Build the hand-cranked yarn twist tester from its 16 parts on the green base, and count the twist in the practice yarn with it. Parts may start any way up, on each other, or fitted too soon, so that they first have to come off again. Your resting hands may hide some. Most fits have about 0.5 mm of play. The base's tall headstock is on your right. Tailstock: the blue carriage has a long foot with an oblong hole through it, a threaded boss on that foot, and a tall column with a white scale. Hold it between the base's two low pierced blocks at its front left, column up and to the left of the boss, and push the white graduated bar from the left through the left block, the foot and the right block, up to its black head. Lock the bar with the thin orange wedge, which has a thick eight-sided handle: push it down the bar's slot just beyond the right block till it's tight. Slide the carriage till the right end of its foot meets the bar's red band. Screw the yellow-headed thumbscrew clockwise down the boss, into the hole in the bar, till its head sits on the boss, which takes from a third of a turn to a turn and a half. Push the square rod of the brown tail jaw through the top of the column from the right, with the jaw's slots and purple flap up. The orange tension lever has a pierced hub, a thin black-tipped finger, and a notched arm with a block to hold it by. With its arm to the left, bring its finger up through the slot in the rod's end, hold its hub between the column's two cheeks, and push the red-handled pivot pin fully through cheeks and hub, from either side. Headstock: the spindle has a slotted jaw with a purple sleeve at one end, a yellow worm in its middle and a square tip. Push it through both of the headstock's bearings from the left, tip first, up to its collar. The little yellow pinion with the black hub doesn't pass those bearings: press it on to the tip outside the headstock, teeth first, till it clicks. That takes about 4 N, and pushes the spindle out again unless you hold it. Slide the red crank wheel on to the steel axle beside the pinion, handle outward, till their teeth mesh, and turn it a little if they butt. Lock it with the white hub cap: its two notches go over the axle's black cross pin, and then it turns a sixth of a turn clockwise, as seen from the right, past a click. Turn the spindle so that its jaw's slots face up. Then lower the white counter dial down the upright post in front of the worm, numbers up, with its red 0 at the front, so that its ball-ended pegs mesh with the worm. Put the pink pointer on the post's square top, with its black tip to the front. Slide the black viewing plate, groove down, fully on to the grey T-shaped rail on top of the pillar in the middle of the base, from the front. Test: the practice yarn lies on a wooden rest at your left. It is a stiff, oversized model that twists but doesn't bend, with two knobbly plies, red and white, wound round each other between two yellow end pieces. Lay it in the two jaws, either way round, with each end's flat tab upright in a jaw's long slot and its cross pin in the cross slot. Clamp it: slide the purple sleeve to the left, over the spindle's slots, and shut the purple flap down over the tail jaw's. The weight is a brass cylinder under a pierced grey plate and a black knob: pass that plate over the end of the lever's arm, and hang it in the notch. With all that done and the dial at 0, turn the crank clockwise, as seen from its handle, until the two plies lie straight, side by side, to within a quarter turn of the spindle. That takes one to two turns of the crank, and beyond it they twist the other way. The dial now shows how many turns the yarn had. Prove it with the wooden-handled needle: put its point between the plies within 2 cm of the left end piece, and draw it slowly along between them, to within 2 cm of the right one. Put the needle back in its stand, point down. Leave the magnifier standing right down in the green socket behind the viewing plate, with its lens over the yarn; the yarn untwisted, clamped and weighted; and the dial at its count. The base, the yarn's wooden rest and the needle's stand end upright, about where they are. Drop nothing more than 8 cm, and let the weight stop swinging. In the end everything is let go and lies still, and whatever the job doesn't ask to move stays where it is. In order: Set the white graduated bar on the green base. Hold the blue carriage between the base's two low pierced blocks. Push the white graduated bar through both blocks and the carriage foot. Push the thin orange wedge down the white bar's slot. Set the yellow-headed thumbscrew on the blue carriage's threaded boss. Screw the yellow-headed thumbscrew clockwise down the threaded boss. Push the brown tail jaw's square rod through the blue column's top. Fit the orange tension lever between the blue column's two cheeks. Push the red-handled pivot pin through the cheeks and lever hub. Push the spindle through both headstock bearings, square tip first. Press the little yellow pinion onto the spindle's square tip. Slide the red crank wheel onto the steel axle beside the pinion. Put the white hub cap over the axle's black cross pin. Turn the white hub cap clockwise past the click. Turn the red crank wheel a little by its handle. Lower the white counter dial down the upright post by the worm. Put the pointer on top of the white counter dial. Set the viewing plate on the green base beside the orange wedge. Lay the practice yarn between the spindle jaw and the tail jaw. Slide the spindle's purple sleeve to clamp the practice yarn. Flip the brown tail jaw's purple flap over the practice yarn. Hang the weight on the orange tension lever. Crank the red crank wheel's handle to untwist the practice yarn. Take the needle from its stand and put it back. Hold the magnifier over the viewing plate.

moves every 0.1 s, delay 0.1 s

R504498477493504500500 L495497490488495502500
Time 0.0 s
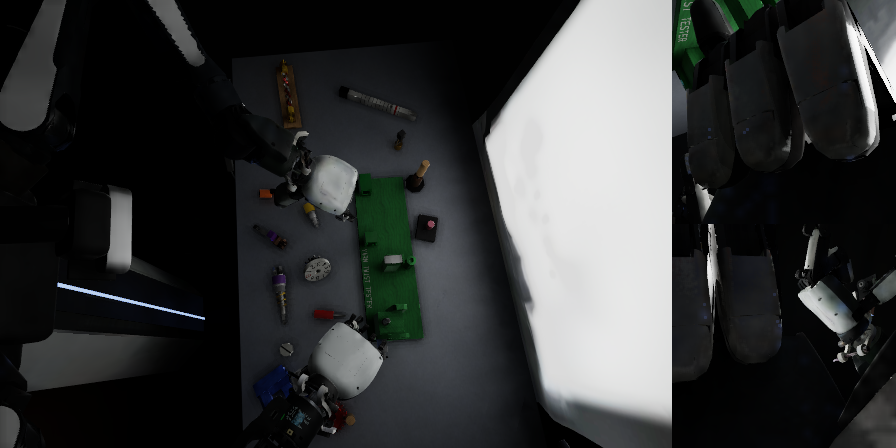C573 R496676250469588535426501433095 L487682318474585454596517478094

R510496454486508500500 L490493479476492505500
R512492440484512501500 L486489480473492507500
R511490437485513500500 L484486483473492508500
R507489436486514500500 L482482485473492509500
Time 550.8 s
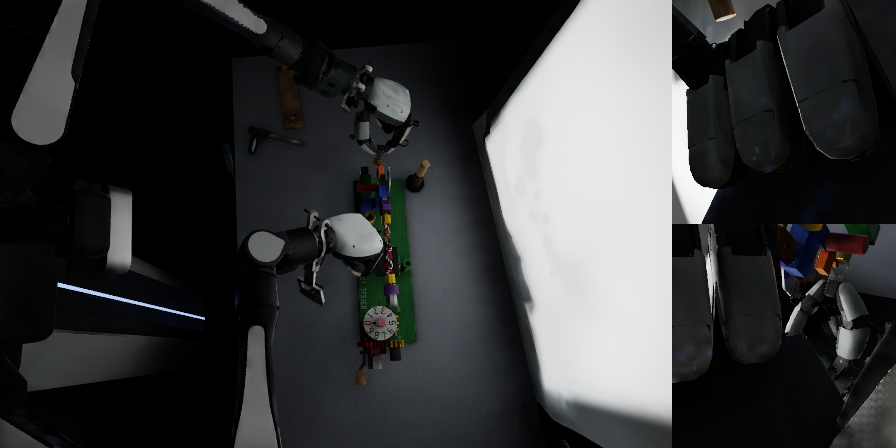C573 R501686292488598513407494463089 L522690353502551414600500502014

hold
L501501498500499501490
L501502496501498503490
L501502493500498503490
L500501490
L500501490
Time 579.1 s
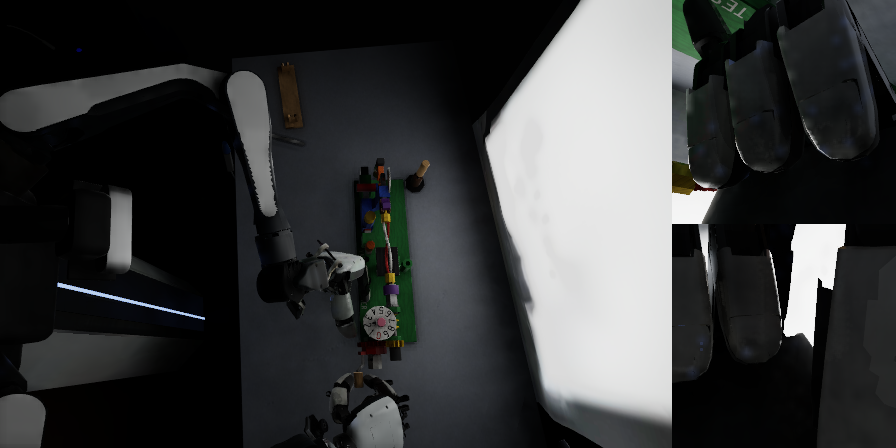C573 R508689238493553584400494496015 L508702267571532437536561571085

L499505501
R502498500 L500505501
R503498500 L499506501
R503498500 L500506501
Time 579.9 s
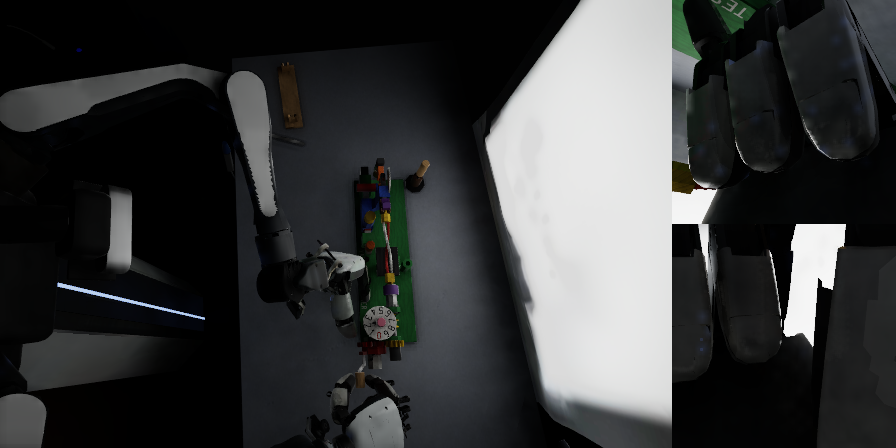C573 R509688238496552585400499496015 L508702267571532437536561571085

R506495501 L499505501
R506494501 L499505500
R509493501 L500505501
R511492501 L500505501
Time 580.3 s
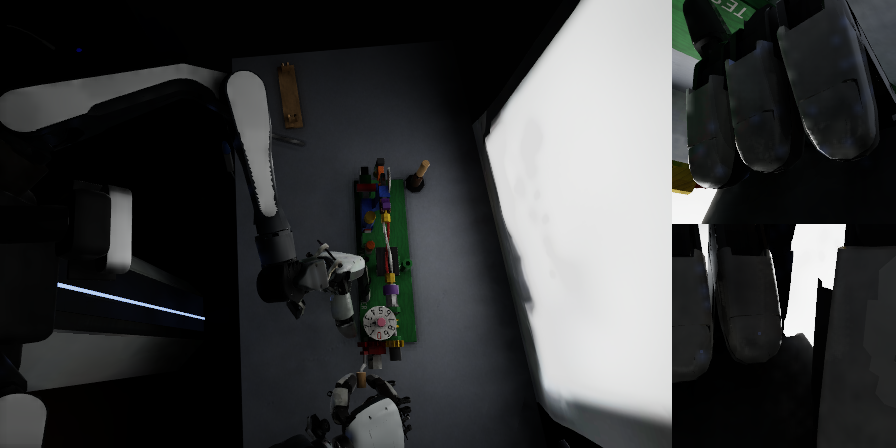C573 R509688238497552585400499497015 L508702267571532437536561571085

R511492501 L500505501
R500500500500500500490 L499506501
R500500500 L500505501
L500505501
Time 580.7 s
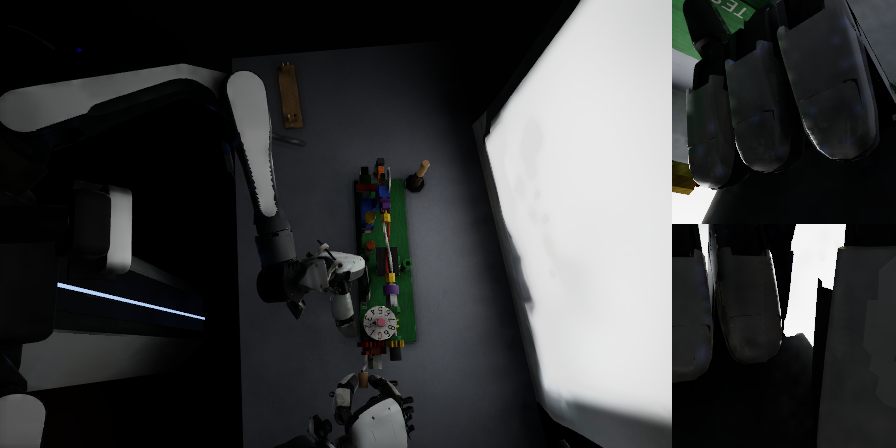C573 R510687238496552585400499496015 L508702267571532437536561571085

L500505501
R503498500 L499505500
R506496500501501499490 L499505501
R506496500502501498490 L500505501
R508495500 L500505501
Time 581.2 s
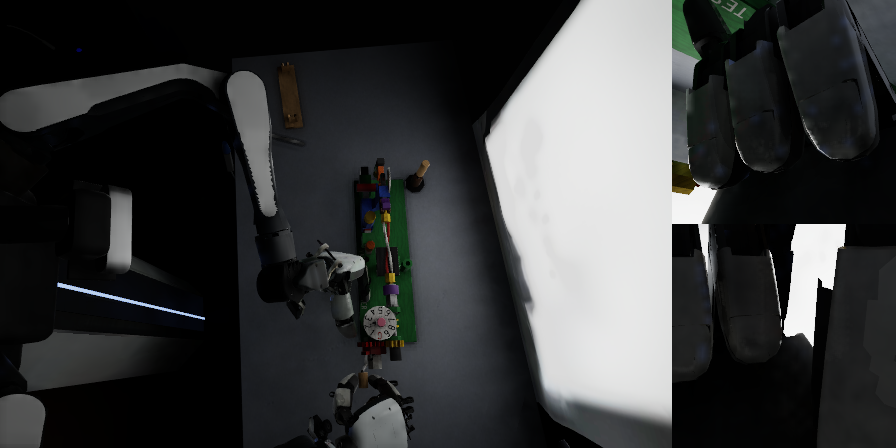C573 R510687238496552585400498497015 L508702267571532437536561571085

R510495500 L500505501
R508497500 L499505501
R509497501 L499505501
R509498501 L500505501
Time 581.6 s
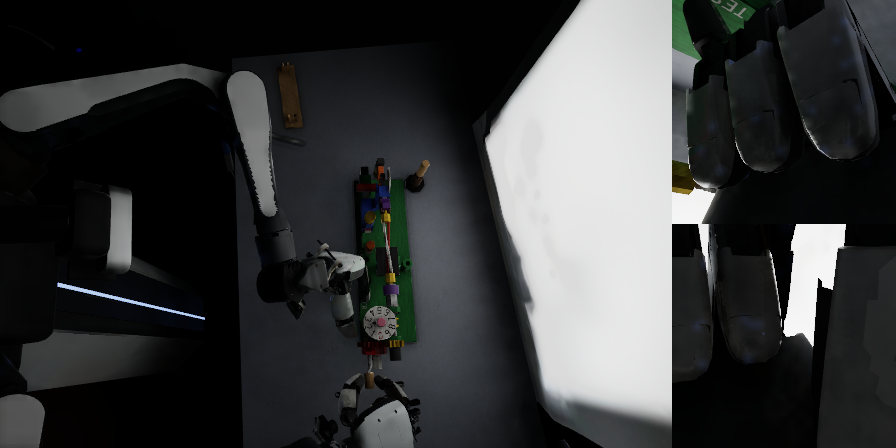C573 R513685238498551586400501497015 L508702267571532437536561571085

R508499501 L499505500
R507499501 L500505500
R508500501 L500506501
R507500501 L499506501
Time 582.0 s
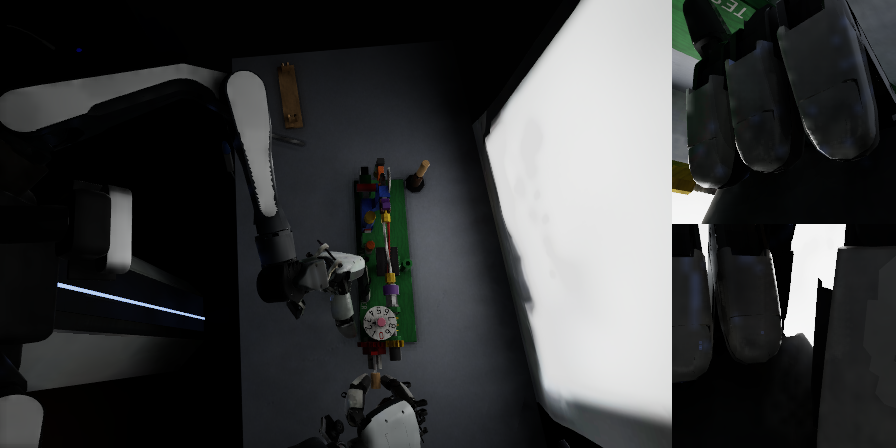C573 R516684238498550586400501498015 L508702267571532437536561571085

R507501501 L499505501
R507502501 L500506501
R506502501 L500505501
R507503501 L500505501
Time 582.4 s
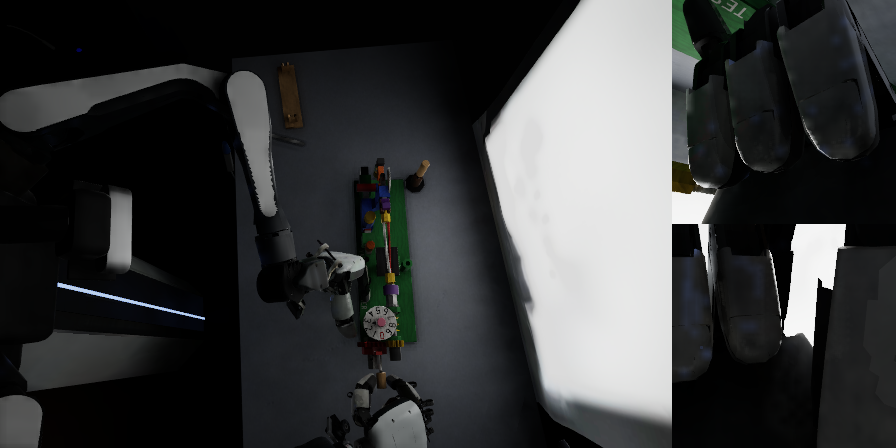C573 R518685238499550586400501498015 L508702267571532437536561571085

R507504501 L500505501
R506503500 L499505501
R505504500 L500505501
R506505501 L499506501
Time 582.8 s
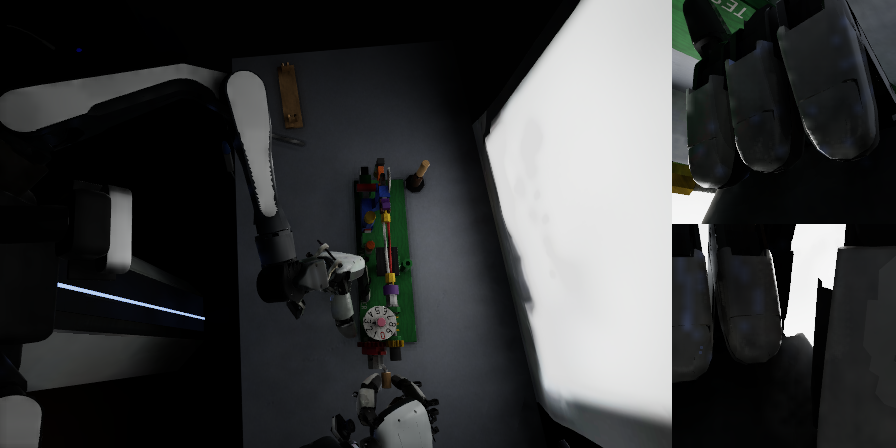C573 R521685238499550586400501498015 L508702267571532437536561571086

R506505501 L500505501
R505506501 L500505501
R505507501 L500505501
R504506500 L499505501
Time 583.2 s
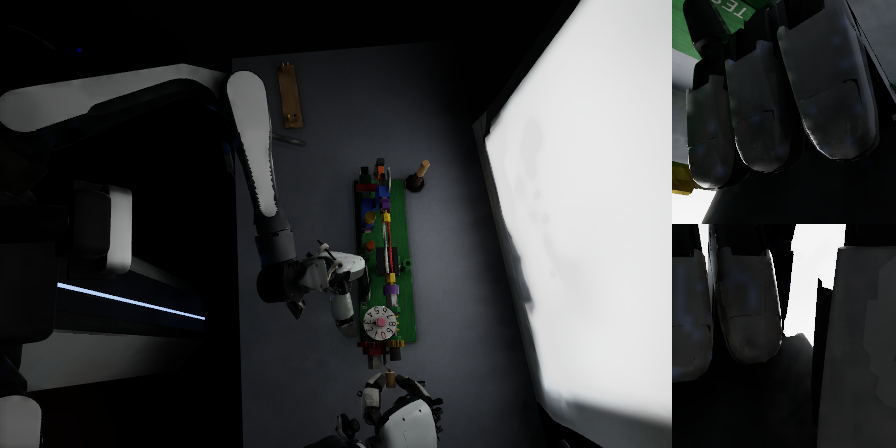C573 R523687238499550586400501498015 L508702267571532437536561571086

R502504501 L499505501
R501502501 L500505501
L500505501
L499505501
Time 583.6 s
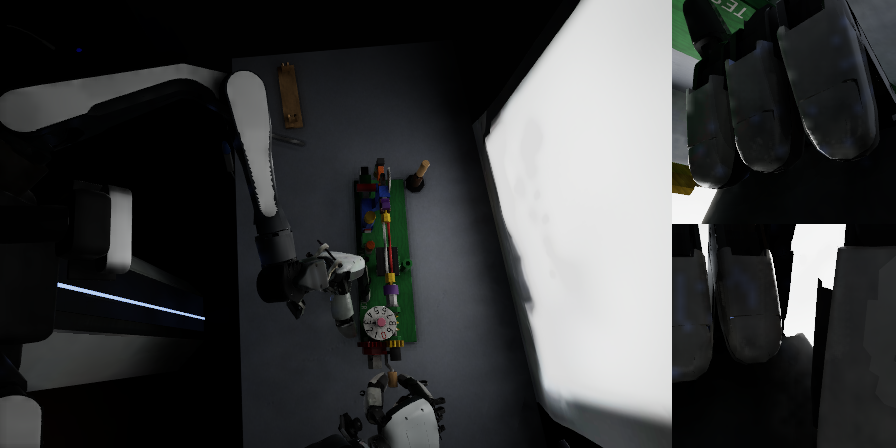C573 R524688238499551586400501498015 L508702267571532437536561571086

L500505501
L500505501
L499506501
L500505501
L500505501
R499500500500500500528 L499505500
R499500500500500500528 L500505501
R500500500500500500521 L500505501
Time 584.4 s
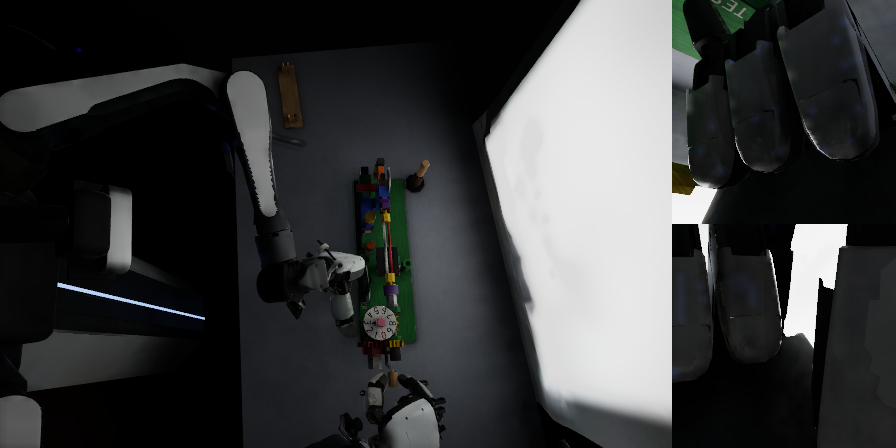C573 R524688239499550586400501498020 L508702267571532437536561571086

R501499499499500500513 L499506501
R501499499499500500509 L499506501
R500499499500500500507 L500505501
R501499499500500500506 L500505501
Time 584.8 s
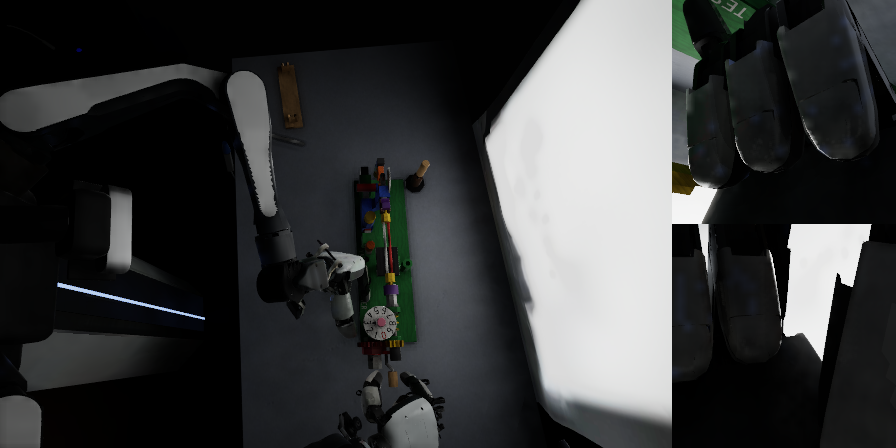C573 R523688239498550586400500498032 L508702267571532437536561571086

R501500499500500500505 L499505501
R500500499500500500505 L499505500
L500505501
L500505501
L500505501
L499505501
L499505501
L500505501
L500505501
L499505501
R500496488 L500491501
R501492476 L500478501
R503483472 L491465515502500501460
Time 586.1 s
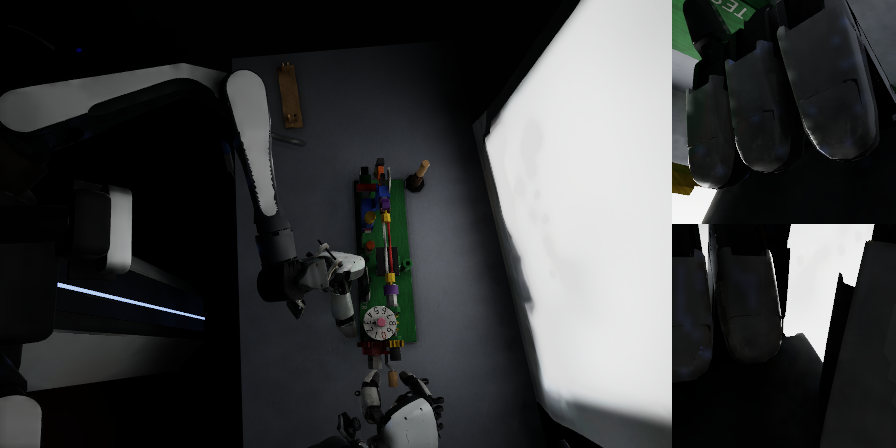C573 R522687238496548587400499496034 L507701267570532436535562570086

R504475475497502499500 L483457531505499501460
R503480485 L505455542505496491463
R502489494 L531453542503494481479
R500497499 L546450537501494474491
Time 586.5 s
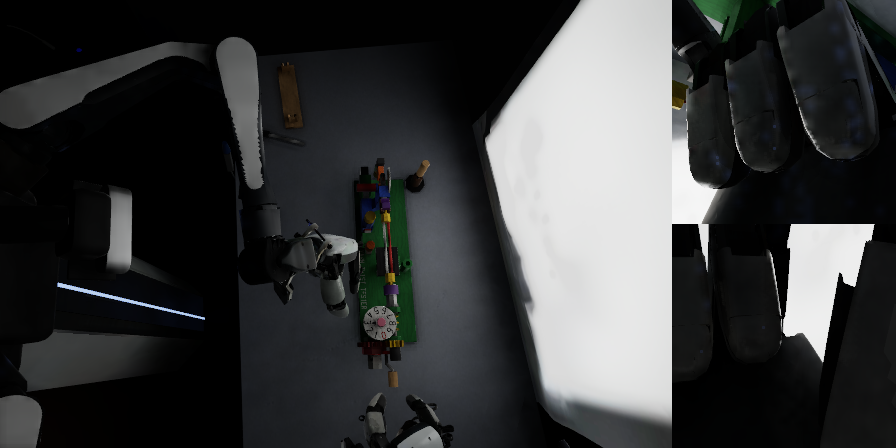C573 R524681230499551586400501498034 L505687274571530437539558571045

R499500502 L550448533500494472500
R499501502 L546447529500496472500
L544446526500497471500
L540441524500498470500
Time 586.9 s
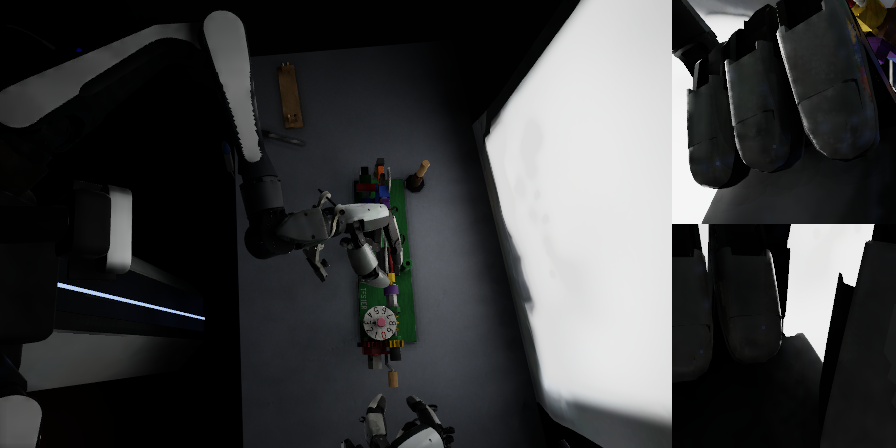C573 R524680230499551586400500498034 L524667284580500440555541573040

L536439523501498470500
L531436522502500469500
L527433521502501468500
L520432518504503467500
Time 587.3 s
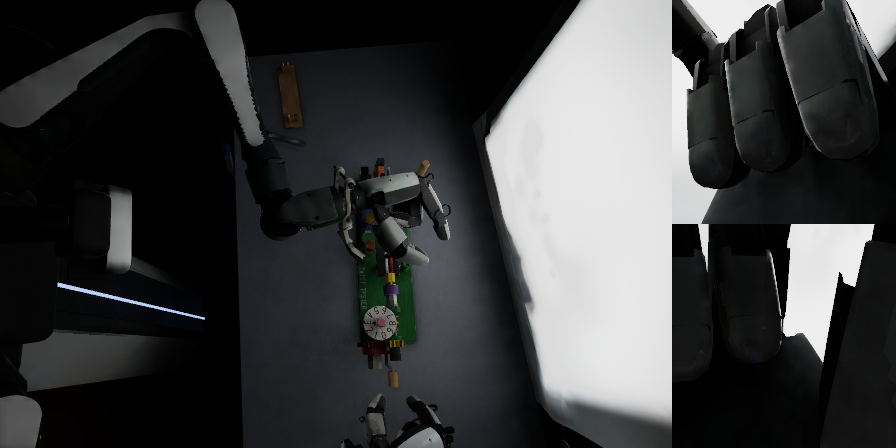C573 R524680230499551586400500498034 L536644289571467438569515571040

L514433515506504467500
L505438509509507468500
L499443506511508469500
L492451501513509470500
